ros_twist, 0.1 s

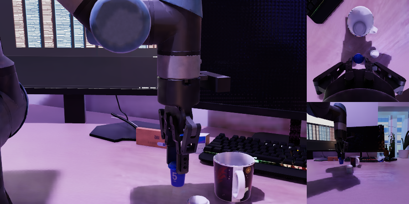R 289 -209 89, 0 0 -100, -68 -74 0, 36. Camera -312 -465 337, 87 44 -21, 45 -89 0

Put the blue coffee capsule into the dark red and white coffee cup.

twist: {linear: {x: 0.121, y: -0.122, z: 0.052}, angular: {x: 0.00, y: 0.00, z: 0.00}}
gripper: {position: 0.000}
